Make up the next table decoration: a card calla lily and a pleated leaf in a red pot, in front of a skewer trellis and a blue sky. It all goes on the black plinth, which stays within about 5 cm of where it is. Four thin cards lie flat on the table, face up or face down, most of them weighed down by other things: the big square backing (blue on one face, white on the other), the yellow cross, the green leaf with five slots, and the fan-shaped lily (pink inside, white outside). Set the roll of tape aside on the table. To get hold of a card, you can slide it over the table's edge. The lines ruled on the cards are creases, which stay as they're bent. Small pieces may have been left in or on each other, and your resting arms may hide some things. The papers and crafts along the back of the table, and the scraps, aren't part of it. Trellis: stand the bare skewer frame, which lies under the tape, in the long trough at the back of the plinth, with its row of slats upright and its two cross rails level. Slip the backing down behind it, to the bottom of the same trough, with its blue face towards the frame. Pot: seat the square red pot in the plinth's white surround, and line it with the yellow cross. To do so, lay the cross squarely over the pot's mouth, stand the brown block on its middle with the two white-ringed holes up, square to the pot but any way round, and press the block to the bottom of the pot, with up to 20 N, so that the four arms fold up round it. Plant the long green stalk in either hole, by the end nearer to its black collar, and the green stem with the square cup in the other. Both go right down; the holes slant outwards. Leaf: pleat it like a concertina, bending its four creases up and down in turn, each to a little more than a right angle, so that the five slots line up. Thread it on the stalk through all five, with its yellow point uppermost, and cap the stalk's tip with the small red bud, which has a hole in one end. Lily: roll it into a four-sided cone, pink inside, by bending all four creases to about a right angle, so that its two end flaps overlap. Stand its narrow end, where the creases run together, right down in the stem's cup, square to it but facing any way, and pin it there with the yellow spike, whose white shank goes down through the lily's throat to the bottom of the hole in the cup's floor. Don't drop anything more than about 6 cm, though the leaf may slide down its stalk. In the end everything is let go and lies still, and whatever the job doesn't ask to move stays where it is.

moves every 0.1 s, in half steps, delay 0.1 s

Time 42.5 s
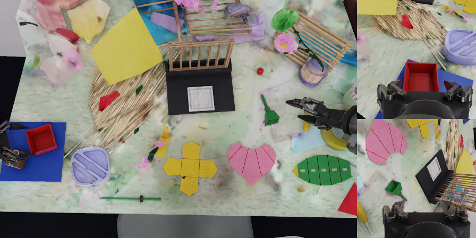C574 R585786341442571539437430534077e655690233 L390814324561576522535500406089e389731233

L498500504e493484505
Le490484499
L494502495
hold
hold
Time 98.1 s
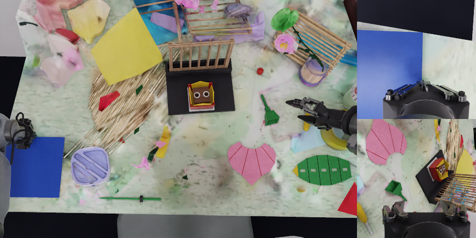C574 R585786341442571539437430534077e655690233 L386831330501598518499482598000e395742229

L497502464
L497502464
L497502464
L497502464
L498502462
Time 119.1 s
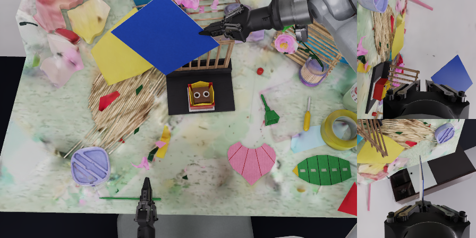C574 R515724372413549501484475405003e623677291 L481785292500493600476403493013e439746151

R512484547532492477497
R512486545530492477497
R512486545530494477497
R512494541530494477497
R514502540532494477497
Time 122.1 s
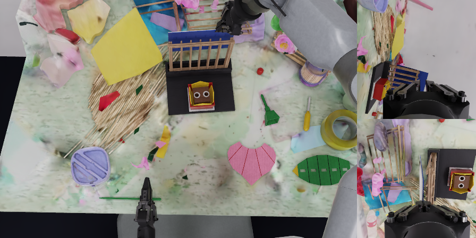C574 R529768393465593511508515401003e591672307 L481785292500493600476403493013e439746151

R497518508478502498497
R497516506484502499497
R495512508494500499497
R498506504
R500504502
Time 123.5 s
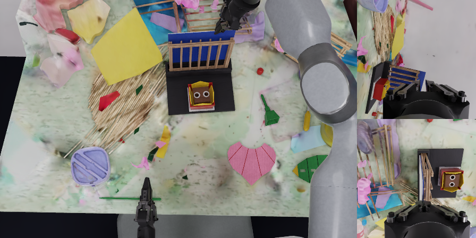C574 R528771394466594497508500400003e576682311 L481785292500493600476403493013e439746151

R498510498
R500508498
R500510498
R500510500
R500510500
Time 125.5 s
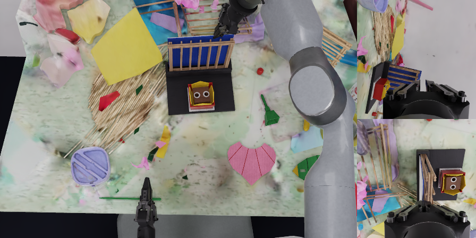C574 R528778394466594496508499400003e572688312 L481785292500493600476403493013e439746151

R500514500e506502501
R500516500e504504500
R500518500e504504500
R500514500e504502500
R500508500e506498501
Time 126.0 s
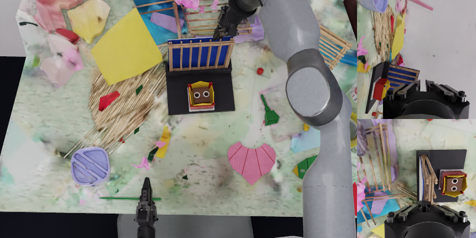C574 R528780394466594496508499400003e572689312 L481785292500493600476403493013e439746151

R500504500e508496501
Re508496499
hold
hold
hold
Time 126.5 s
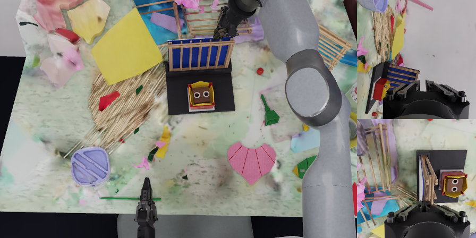C574 R528781394466594496508499400003e571690312 L481785292500493600476403493013e439746151

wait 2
R502500502502500500514
R502498504502500500507
R508482505500500498505
R512470505
R517444508
R528424505
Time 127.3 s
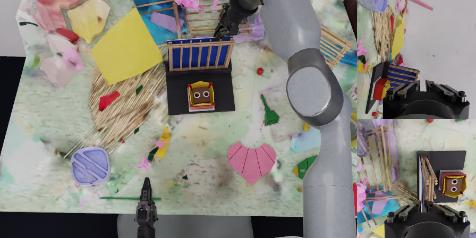C574 R529778394467594496508499400010e572688312 L481785292500493600476403493013e439746151

R523444508
R512476505
hold
hold
R504498502
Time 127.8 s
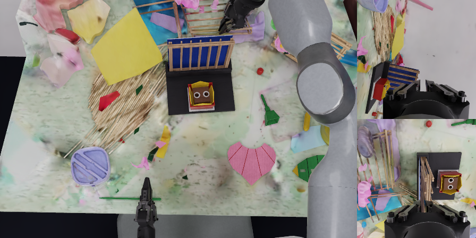C574 R532770394467594496508499400010e576682311 L481785292500493600476403493013e439746151

R502498502
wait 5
R522500480499504508500 L496502496492506501508
R542500458499508514500 L491504489482512502508
R559496447499510516500 L485500489480512502506
R559492447499510516500 L487496489480512502500
R556494443497510516500 L487496489478514500500
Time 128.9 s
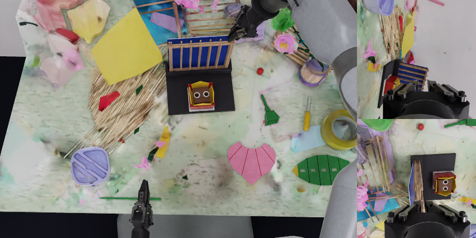C574 R539770387460592499503500400010e594676306 L480787289508506600478403507021e430740150

R555496447497512516500 L487496491480514500500
R553496447499510516500 L487494491482514502500
R553496447499510516500e585486446 L489498489480514502500
R551496448499510516500e577488445 L489496489480512502500e458456502
R555498447499510514500 L489496491480512502500e459458504
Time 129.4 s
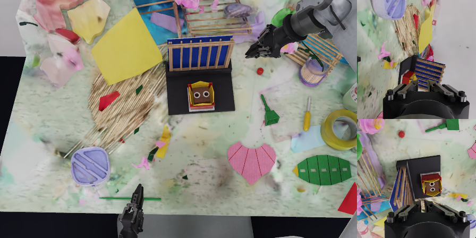C574 R553770373447585501494498400010e619673293 L477789286521527594482407531021e415727151

R555498445499510516500 L487498491478512500500
R553498449499510516500 L487498491480512500500
R555498449499512516500 L491500491480512502500
R553496449499512516500 L491506493478510504500
R553498449499510514500 L492504495480510502500
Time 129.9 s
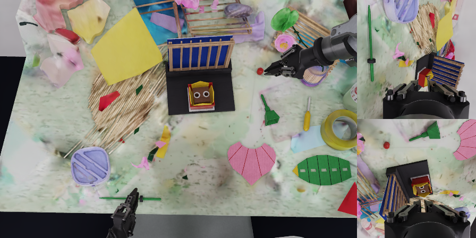C574 R564770361438578505487496401010e634675279 L474790283529544585487414550021e405719154

R553498449499510514500 L492508497478508502500
R551498447499510516500 L492516497476506504500
R553498449499510516500 L492512501480504504500e486504519
R553500449499510516500 L491516505480504504500
R553498447499510516500 L491520505478502504500
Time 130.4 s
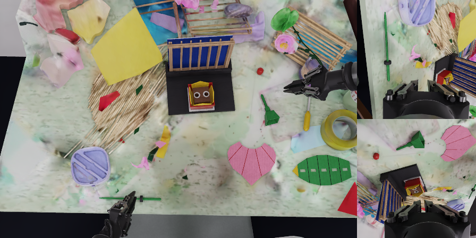C574 R577769349429570509480493402010e646680262 L473795280532563571492427568021e398717160

R551500447499510516500 L491520507478502504500
R531498469499508510500 L493526505472502503500
R511500489 L493534505467502505500
R498496500 L491538509465502507500
L491540507463502507500
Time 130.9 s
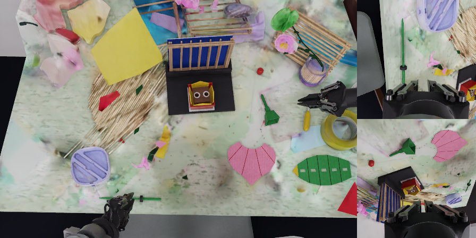C574 R585770341425564513475490404010e651684250 L470804280531581550496448586021e395725171

L491538509465502507500
L491538507465502505500e516570568
L493536507467502505500e525568561
L493532509474500504500
L495526510480500502500
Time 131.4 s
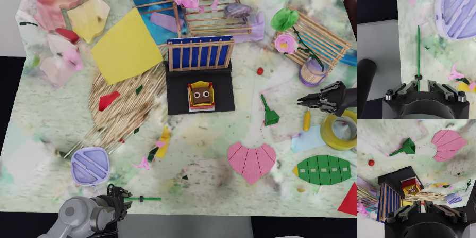C574 R585769341425564513475490404010e651684250 L468814280527594521500478598021e396740188

L497516506488500501500
L500512504490500501500
L502512498488500503500
L500512502488500501500
L500512504490500501500e493502535
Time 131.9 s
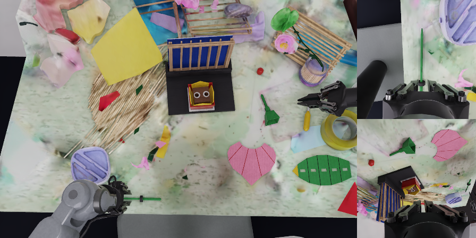C574 R585769341425564513475490404010e651684250 L467819280525597508501492600021e398745197

L500512502490500501500e491498535
L498510500490502503500
L498510500490500501500
L500506504
Le497498510
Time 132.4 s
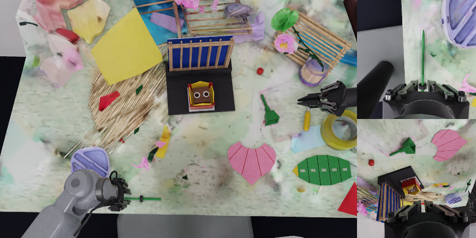C574 R585769341425564513475490404010e651684250 L466821280523597501501499600021e397746203

L504500500e495496508
hold
hold
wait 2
L506514501
L510526501
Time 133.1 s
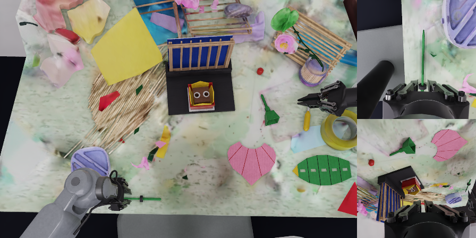C574 R585769341425564513475490404010e651684250 L467822280524597501501499600021e397746204

L512528499
L508522499
L506512499
L506512499e495496506
L506514499e495496506
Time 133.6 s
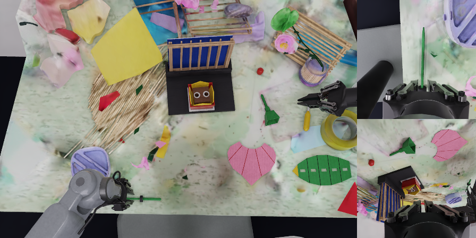C574 R585769341425564513475490404010e651684250 L469826280524597500501499600021e399747204

L500514498
L502512500
L504510500
L506510501
L504508500
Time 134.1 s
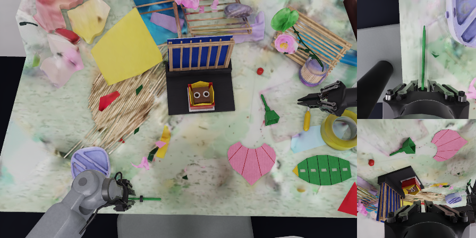C574 R585769341425564513475490404010e651684250 L469829280524597500501500600021e399748205

L504504498500502498478
L504502498500502498478
L502502498500500500488
hold
hold
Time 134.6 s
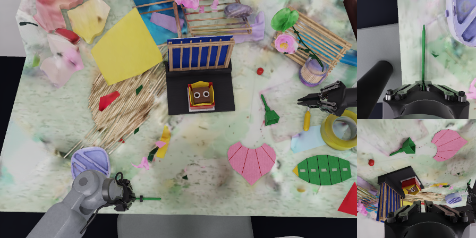C574 R585769341425564513475490404010e651684250 L469830280524597500502499600004e399748205

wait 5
L504460502502502500496
L506418503504504500496
L516416522513516507496
L527440533521526512496
L540456528523530512496
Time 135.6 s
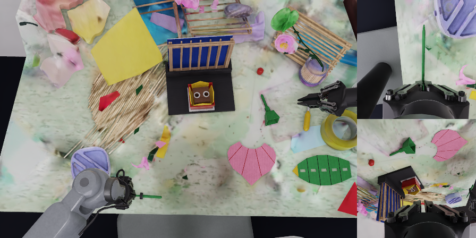C574 R585769341424564513475490404010e651684250 L471818282520598504509494599004e397746209

L538458526523530512496e491490549
L540458526523528512496e491488553
L533460529525528512496
L536460527523530512496
L538460526523530514496
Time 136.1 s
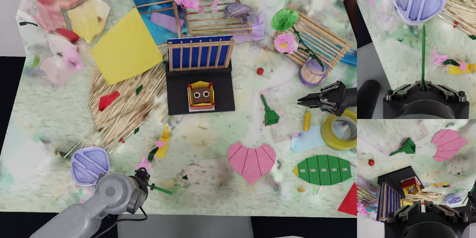C574 R585769341424564513475490404010e651684250 L481808290511597523537475589004e397745221

L538458528523530514496e505494557
L540460526523530512496e503488558
L535460529525528514496
L536460525523528514496
L536460525523530512496
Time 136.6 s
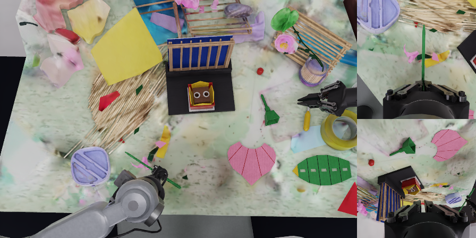C574 R585769341424564513475490404010e651684250 L490799298507591541562464570004e400745234

L534460527523530514496e505482555
L536462525523528514496e508480561
L535460529523528514496
L535468531523528514496
L535470539525526516496
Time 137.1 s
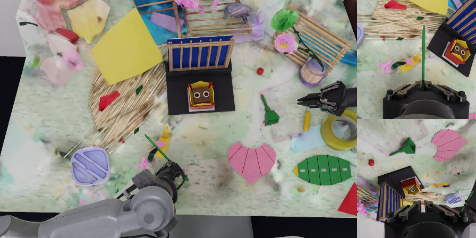C574 R585769341424564513475490404010e651684250 L498790305509583555579460546004e403743245

L534480545522526518496
L533486551522524518496e520488546
L530494561524522518496
L532500565524522520496
L516504542515514513496
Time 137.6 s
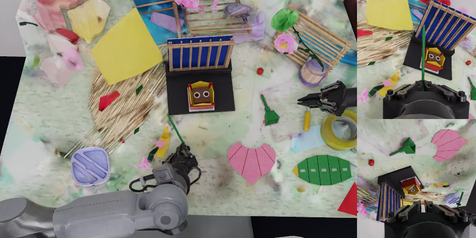C574 R585769341424564513475490404010e651684250 L507786317511571570592467519004e408742255

L516504542515512511496
L523502558521518516496
L518502544515512513496
L516502546515512513496e517504512
L527502559520518518496e521506514
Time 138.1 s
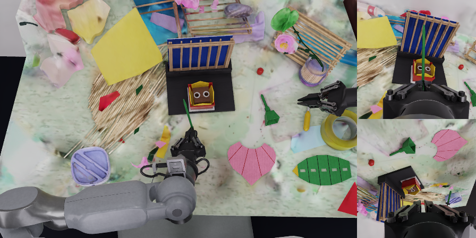C574 R585769341424564513475490404010e651684250 L514786330515560579597477500004e413741261

L514506543513510513496
L514506543513512513496
L527500559521518516496
L516502548517512514496
L516506546515512513496e515502511
